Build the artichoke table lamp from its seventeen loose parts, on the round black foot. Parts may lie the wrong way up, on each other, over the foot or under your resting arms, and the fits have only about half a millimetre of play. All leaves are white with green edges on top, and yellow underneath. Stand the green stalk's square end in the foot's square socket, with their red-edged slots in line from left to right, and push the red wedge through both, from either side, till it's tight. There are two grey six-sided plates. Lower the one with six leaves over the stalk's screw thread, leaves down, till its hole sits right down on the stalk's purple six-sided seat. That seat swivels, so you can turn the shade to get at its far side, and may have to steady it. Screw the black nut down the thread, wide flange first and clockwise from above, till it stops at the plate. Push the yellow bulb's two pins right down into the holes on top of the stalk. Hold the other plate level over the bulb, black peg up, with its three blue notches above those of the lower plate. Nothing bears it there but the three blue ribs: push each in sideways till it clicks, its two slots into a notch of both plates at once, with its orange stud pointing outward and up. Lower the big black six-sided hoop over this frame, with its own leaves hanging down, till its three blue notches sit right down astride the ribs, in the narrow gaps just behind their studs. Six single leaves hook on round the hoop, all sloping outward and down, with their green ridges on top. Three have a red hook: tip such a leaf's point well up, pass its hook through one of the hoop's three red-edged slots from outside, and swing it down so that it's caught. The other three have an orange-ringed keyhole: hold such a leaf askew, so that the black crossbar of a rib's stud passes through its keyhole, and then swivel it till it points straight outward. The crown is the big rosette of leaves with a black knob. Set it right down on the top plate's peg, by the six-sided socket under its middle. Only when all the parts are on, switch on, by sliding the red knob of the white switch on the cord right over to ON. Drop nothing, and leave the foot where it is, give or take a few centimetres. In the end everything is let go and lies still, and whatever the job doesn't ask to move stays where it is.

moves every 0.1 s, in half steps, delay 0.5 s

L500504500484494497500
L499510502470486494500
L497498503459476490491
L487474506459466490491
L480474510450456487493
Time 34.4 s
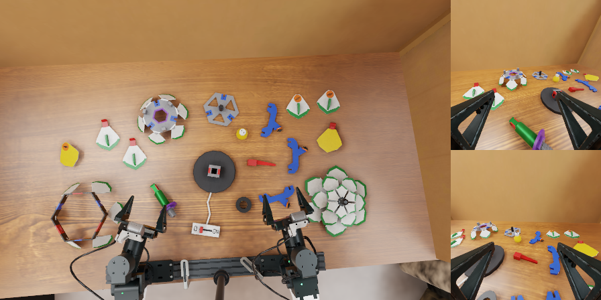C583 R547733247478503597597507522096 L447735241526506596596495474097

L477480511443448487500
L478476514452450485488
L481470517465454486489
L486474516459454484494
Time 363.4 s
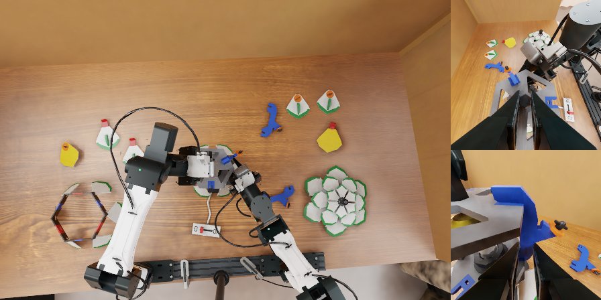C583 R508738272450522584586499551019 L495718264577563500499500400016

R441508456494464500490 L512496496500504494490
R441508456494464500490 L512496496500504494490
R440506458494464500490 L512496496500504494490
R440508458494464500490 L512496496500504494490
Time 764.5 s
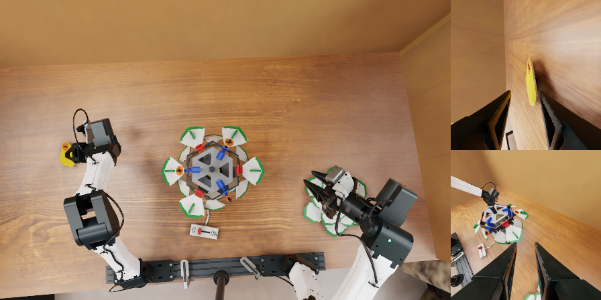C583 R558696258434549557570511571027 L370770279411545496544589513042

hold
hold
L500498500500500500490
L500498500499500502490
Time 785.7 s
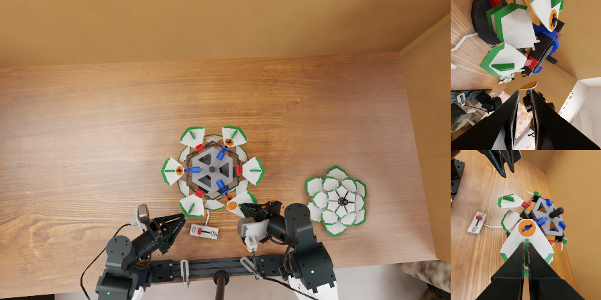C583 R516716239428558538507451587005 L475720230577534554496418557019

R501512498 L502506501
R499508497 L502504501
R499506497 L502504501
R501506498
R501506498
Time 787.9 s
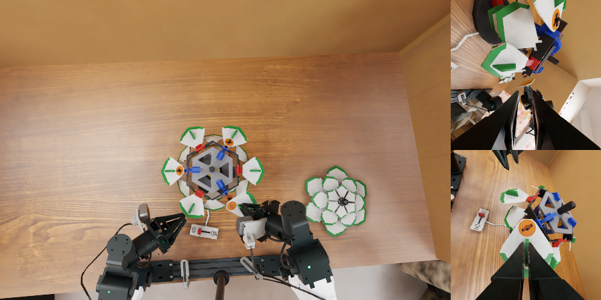C583 R516721239430561536506454589005 L475721230577535553496419558019

R498506506
R499502504
R499500504
R498500506
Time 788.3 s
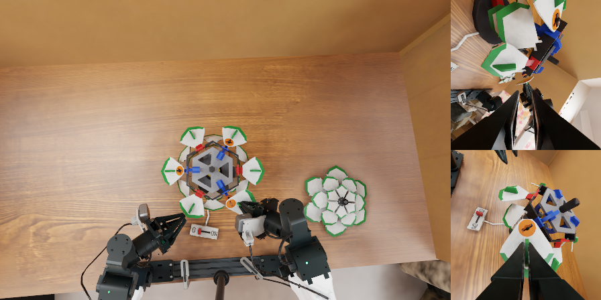C583 R516724240430561536506454589005 L475721230577535553496419558019

R499500504
R499500504
R499500504
R499500504
R499500504
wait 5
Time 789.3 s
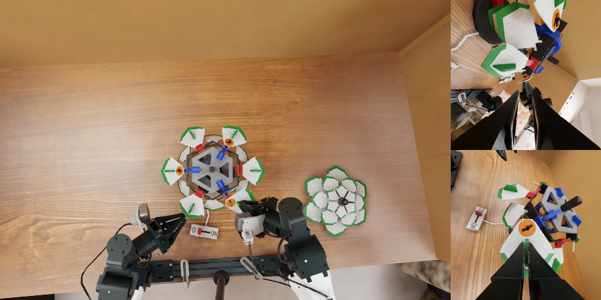C583 R516724240430561536506455589005 L475721230577535553496419558019

R499500504
R498502506
R498504506
R498504506
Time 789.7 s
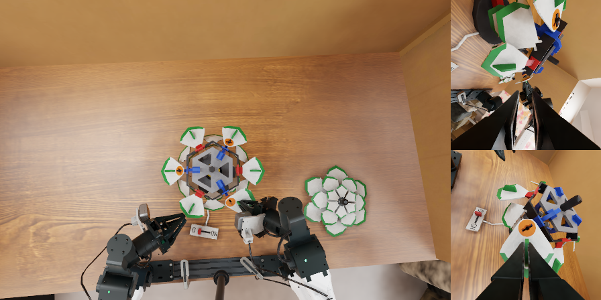C583 R515725241430561536507455589005 L475721230577535553496419558019

R498506506
R498510506
R498512506
R499512504
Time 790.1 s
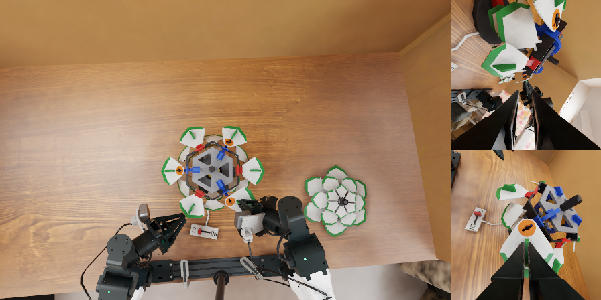C583 R515725241430561536507455589005 L475721230577535553496419558019

R501518504
R502522507
R504522506496502494496
R505520504496504494496
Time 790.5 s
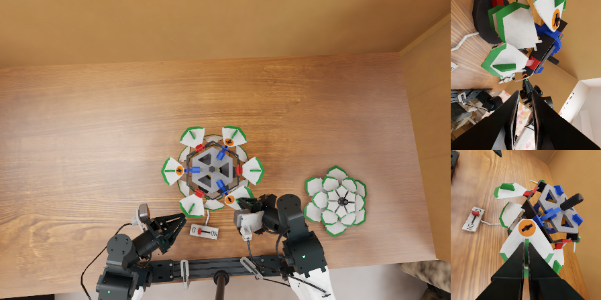C583 R515725242429561537507455589005 L475721230577535553496419558019

R507518505498504495496
R507518505498504495496
R507518505496504494496
R509518505496504494496
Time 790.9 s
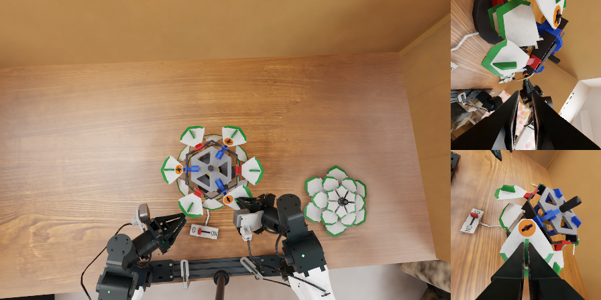C583 R514725243428559536507454588005 L475721230577535553496419558019

R509518505496504494496
R509518505496504494496
R509518505496504492496
R509516505498504493496
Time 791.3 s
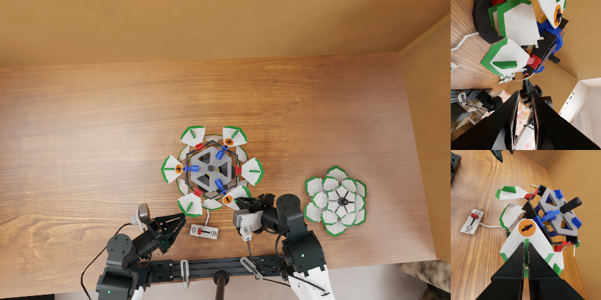C583 R513725242427558536506454588005 L475721230577535553496419558019

R509516505498504493496
R509516505498504495496
R509516505496504494496
R509518505496504494496
R509516505498504493496
R509516505498504493496
R509516505496504492496
R509516505496504494496
R509516505498504495496
R509514505498504495496
R509516505498504493496
R509516505496504492496
R509516505496504492496
R509516505498504495496
R509514505498504495496
R510514501498504495496
R511512500496504492496
R513512498496504492496
R513512498496504492496
R511506500
R510504497
R508502496
R508502496
R507502498
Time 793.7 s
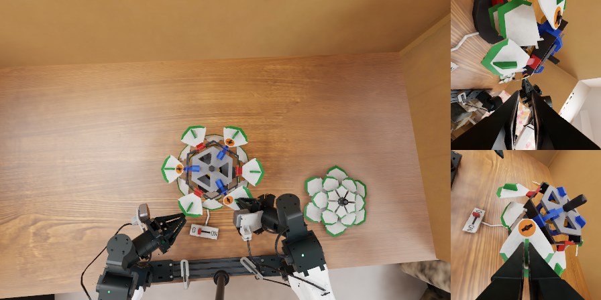C583 R514727242429561535506456589005 L475721230577535553496419558019

R507500498
R507500498
R507500498
R507500498
R507500498
R507500498
R506498500
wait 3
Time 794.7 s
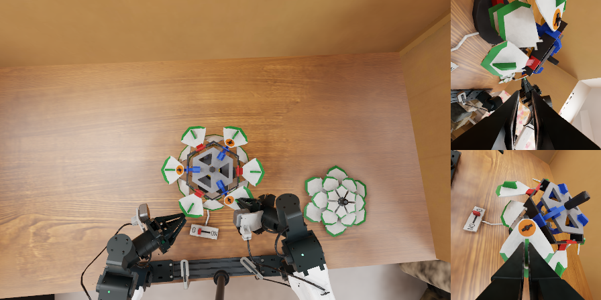C583 R515728242430562535506456590005 L475721230577535553496419558019

R500500500
R499504504
R498506506
R497508508
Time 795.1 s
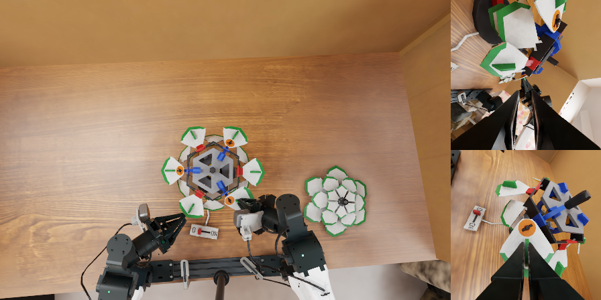C583 R515728242430562535506456590005 L475721230577535553496419558019

R497508508
R498506506
R498506506
R498506506
R500506506
R500506506
R498506506
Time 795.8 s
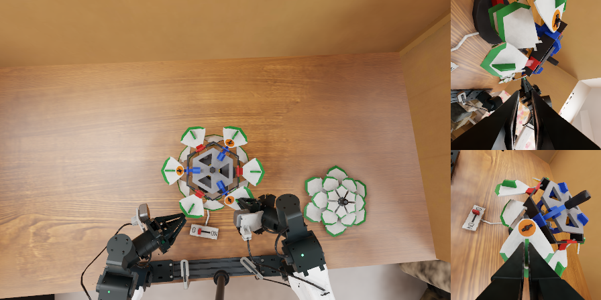C583 R515728242430562536506455589005 L475721230577535553496419558019

R498506506
R498506506
R498506506
R498506506
R500506506
R500506506
R501506504
R499506504
R499506504
R499506504
R499506504
R499506504
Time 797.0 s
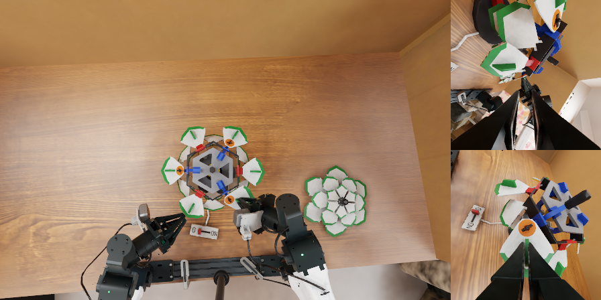C583 R515728242430562536506455589005 L475721230577535553496419558019

R499506504
R499506504
R499504502
R499504502
R501504503
R501504503
R500506500497508503496
R499506497495514507496
R501508496490524511496
R500508494487530514496
R498508493483536517496
R501506492483540519496
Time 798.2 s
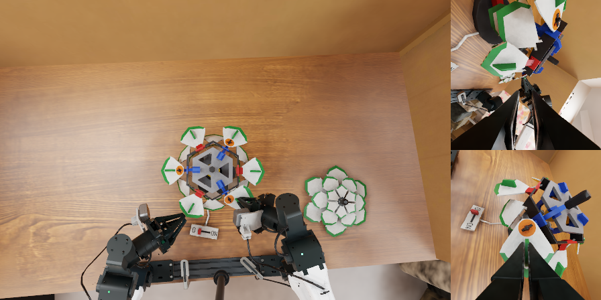C583 R514728243429561536506454589005 L475721230577535553496419558019

R501506492480542521496
R502506494480544521496
R501506496479546523496
R501504496479546524496
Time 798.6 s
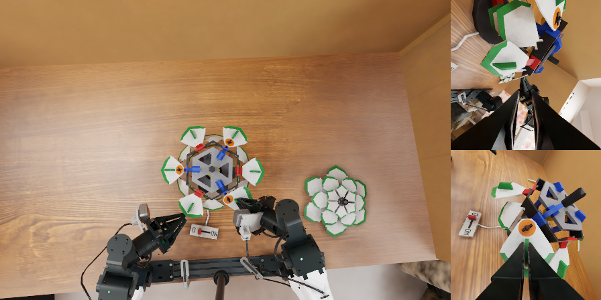C583 R514729242429556542519457588005 L475721230577535553496419558019

R503504497479548524496
R504502499479548524496
R504502501481548525496
R504502501483550526496
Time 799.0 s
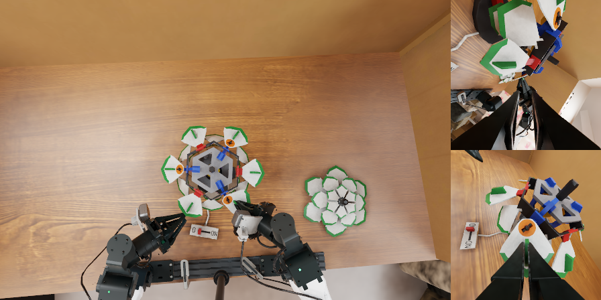C583 R513729240433552552538465585005 L475721230577535553496419558019

R504502501483550526496
R508502503483550526496
R509502505483550526496
R507502505484550526496
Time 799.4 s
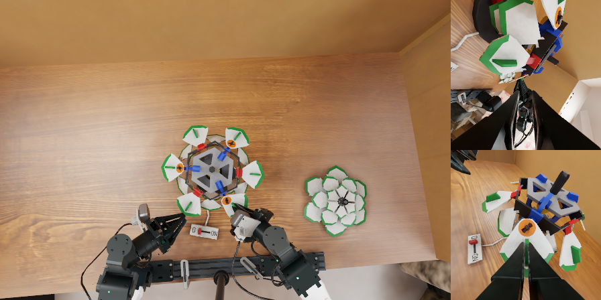C583 R512730238437550559555475580005 L475721230577535553496419558019

R506498506488546523496
R508494507490542522496
R507492509492534518496
R507492509493528514496
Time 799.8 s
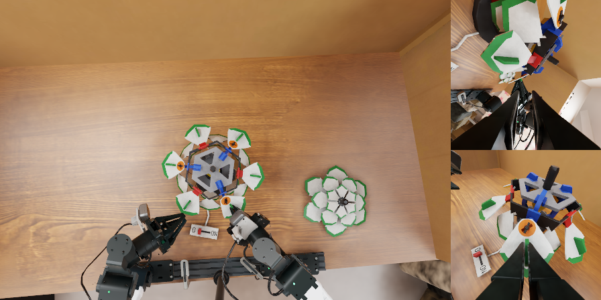C583 R510730236444549567571487569005 L475721230577535553496419558019

R506492508496520511496
R502492505497512508496
R502492505499508504496
R501494503499506502496
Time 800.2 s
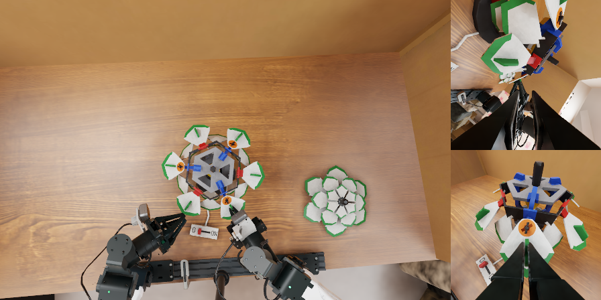C583 R510731236453547575584499554005 L475721230577535553496419558019

R501494503
R501492503
R501494503
R501492503
